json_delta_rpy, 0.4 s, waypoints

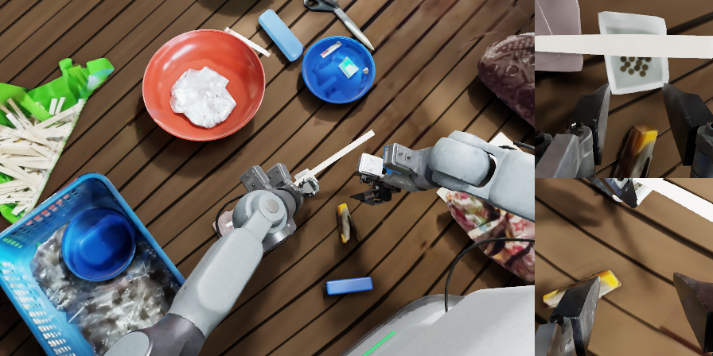R 306 -224 124, 32 31 -89, 66 -75 -2, 52. L 368 -153 65, 7 -53 -85, -7 -85 53, 35. Camera 216 79 1224, 19 -14 -97, -60 -80 0

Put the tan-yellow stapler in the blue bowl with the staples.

{"right": {"position": {"x": -24.3, "y": 13.7, "z": -11.6}, "rotation": {"roll": 1.6, "pitch": 5.1, "yaw": -17.9}, "grip": 0.52}, "left": {"position": {"x": -0.1, "y": 1.9, "z": 9.0}, "rotation": {"roll": -3.7, "pitch": 0.6, "yaw": 0.1}, "grip": 0.28}}
